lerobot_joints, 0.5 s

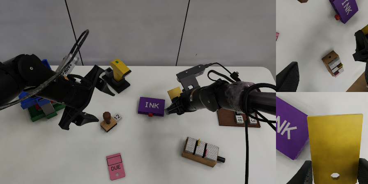R joints 25 109 -61 -9 15 6, 407 -131 68, 47 19 -86, 42 -91 3, 45. L joints -19 87 -63 -30 50 -50, 312 108 208, 22 -52 -82, 66 -54 52, 70. Camera -2 20 688, 59 -1 -80, -2 -100 0
{"right_j1.pos": 24.9, "right_j2.pos": 108.9, "right_j3.pos": -61.2, "right_j4.pos": -8.5, "right_j5.pos": 14.6, "right_j6.pos": 6.4, "right_grip.pos": 45, "left_j1.pos": -18.6, "left_j2.pos": 86.7, "left_j3.pos": -63.4, "left_j4.pos": -30.2, "left_j5.pos": 50.1, "left_j6.pos": -50.4, "left_grip.pos": 69}

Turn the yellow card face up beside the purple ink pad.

{"right_j1.pos": 27.0, "right_j2.pos": 102.0, "right_j3.pos": -53.1, "right_j4.pos": -6.0, "right_j5.pos": 0.3, "right_j6.pos": -6.5, "right_grip.pos": 40, "left_j1.pos": -21.7, "left_j2.pos": 82.7, "left_j3.pos": -61.0, "left_j4.pos": -48.7, "left_j5.pos": 54.5, "left_j6.pos": -44.3, "left_grip.pos": 70}
